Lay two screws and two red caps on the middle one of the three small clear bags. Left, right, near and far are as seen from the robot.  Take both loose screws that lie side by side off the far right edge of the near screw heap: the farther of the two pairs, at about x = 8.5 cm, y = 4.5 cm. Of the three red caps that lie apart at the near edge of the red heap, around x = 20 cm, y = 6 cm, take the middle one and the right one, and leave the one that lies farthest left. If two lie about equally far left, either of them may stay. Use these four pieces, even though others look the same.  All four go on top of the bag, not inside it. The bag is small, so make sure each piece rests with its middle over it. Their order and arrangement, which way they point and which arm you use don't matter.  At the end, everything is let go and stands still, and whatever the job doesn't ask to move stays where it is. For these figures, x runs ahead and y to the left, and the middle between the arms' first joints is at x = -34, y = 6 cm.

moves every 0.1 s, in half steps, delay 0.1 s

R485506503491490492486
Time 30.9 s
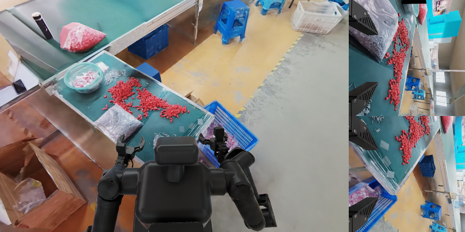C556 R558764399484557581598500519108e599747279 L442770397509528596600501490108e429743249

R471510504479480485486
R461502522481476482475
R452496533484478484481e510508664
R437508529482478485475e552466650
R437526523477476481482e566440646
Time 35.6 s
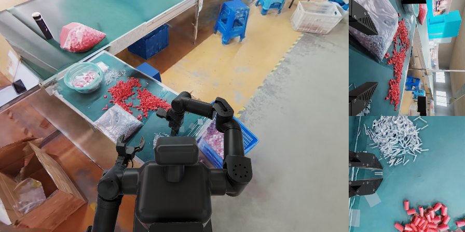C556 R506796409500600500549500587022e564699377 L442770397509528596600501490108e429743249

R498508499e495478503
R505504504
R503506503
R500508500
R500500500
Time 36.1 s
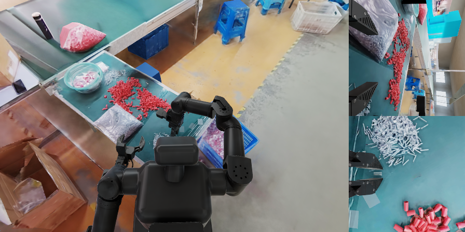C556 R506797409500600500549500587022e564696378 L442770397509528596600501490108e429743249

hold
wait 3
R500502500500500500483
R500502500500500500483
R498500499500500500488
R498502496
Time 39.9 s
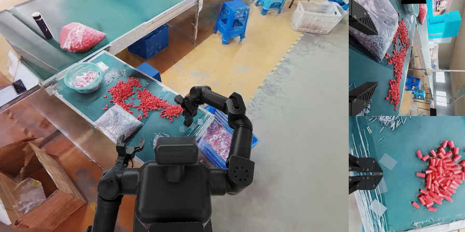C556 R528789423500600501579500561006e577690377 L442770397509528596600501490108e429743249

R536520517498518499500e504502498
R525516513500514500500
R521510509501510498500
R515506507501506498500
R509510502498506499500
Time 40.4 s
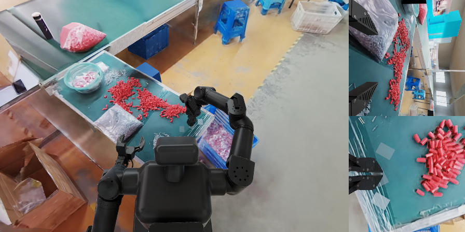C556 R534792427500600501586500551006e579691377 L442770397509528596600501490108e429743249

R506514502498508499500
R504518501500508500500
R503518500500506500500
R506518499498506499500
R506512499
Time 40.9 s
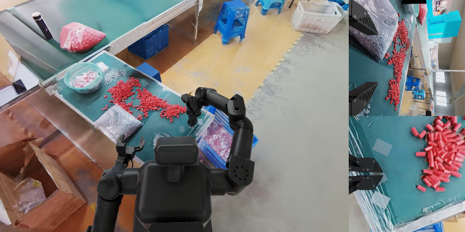C556 R536795428500600501589500546006e579693376 L442770397509528596600501490108e429743249

R501508498
R498504499
hold
R500502497
R500504497
R500504497
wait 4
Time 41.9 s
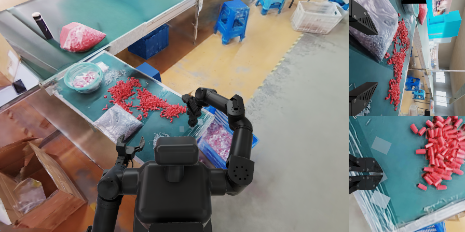C556 R536796428500600500589500545006e578694376 L442770397509528596600501490108e429743249

hold
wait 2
R500500500500500500514
R500500500500500500509
R500500500500500500506
hold
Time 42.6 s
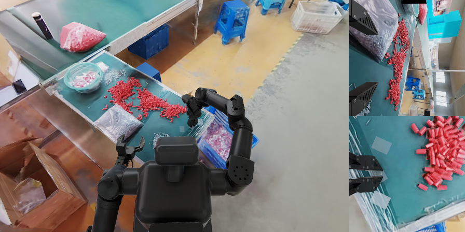C556 R536796427500600500589500545014e578694376 L442770397509528596600501490108e429743249

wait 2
R500492500
R500484500
R492470506503500503514
R486462514506500502514
R463468529507498504511
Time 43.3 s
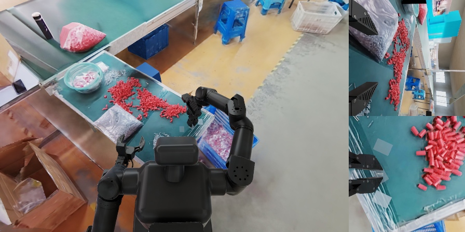C556 R535793428500600501589500545020e578693377 L442770397509528596600501490108e429743249

R444478539506496505500
R454488527505498504500
R457492530504500501500
R455496535504498501500
R446498533
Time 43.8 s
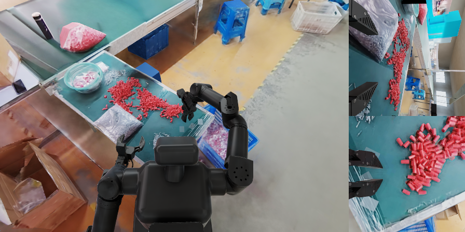C556 R525789435498600505589500546028e569691378 L442770397509528596600501490108e429743249

R473500520
R480500515503500503500e476508498
R479502516e476510498
R469502513502500504500
R471500510
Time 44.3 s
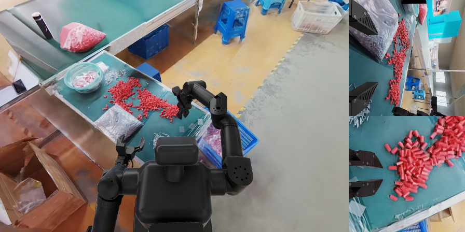C556 R518789441496600508588500547028e557692378 L442770397509528596600501490108e429743249

R482500509
R487502510503498500500
R488502508
R486502507503498503500
R486504507e496502499
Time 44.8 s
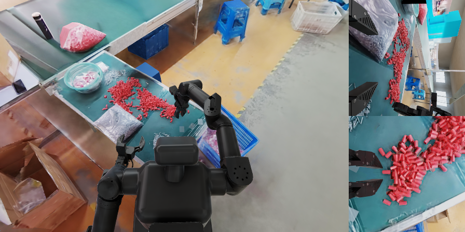C556 R513790443495599510588499548028e551693377 L442770397509528596600501490108e429743249

R493504505
R495500503
hold
Re509500502
Re510500500
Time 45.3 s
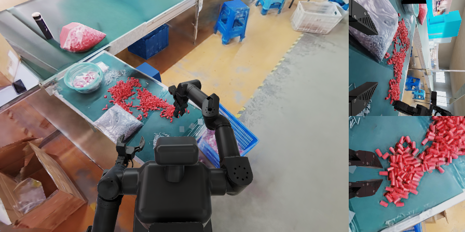C556 R512790444495599511588499548028e549693377 L442770397509528596600501490108e429743249

R497500497e510500500
Re512500502
Re510500500
Re509500502
Re509498502
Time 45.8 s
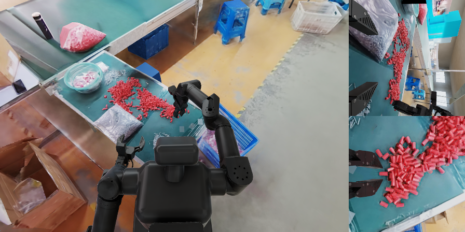C556 R512790444494599511587500549028e549694377 L442770397509528596600501490108e429743249

R499506502502502501500e507506501
R499512502502506501500e503510500
R496520499
R499524502
R497520500
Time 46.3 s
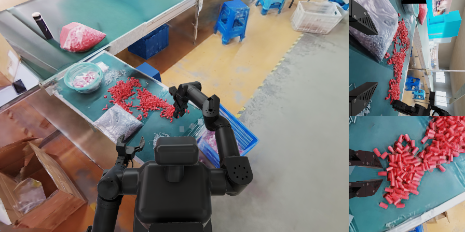C556 R512793445494599511589500546028e549696377 L442770397509528596600501490108e429743249

R496516499
R494510501
R494506501
R494502501497500500480
R496502499497500500480
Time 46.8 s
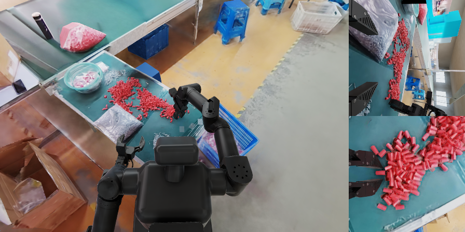C556 R512796445494599512589499546025e548698376 L442770397509528596600501490108e429743249

R496500499497500500485
R496500499497500500495
R496500499
R496500499
R496500499
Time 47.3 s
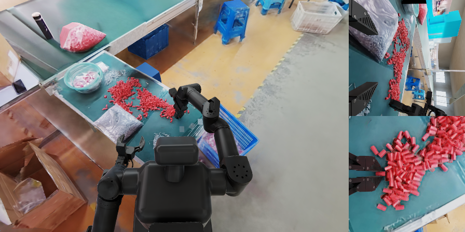C556 R512796445494599512589500546011e548698376 L442770397509528596600501490108e429743249

R497494497497500500504
R498488499
R498470499
R500452500
R499464502
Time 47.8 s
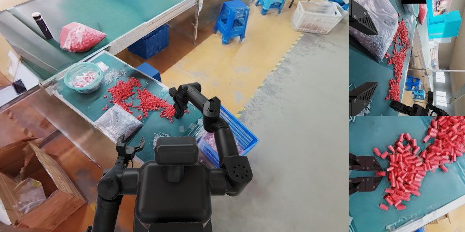C556 R512793444495599511589500546011e549697376 L442770397509528596600501490108e429743249

R500486503
hold
hold
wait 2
R518490491
R534484481
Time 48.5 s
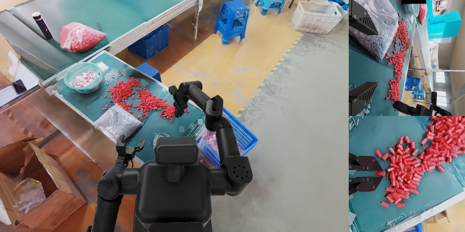C556 R512790444494599511589500546011e553696377 L442770397509528596600501490108e429743249

R551488472
R556492463
R548496470
R548500470500502500500
R552504465
